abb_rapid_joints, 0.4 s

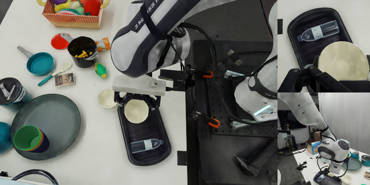R joints 40 9 -34 -148 65 144 42, 420 108 114, 3 48 -88, 100 -6 1, 81. Camera 394 343 741, 3 -44 -90, -100 -7 0
MoveAbsJ [40.5,8.9,-34.2,-148.0,64.9,143.8,42.4], vmax, fine, tool0;
g_MoveTo 80.9;

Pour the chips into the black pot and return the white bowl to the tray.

MoveAbsJ [28.3,22.9,-30.9,-144.5,85.0,123.3,18.6], vmax, fine, tool0;
g_MoveTo 41.1;
